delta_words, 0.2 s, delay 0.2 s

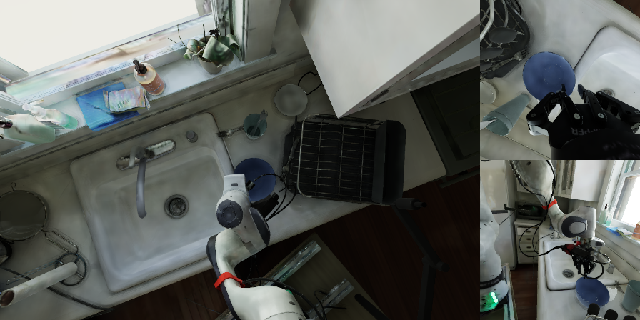R 11 1042 -8, 11 98 14, -63 18 -75, 37. Camera 1151, 0 99 11, 100 0 0

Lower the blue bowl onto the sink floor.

R near 3 tipnear 1 open 1
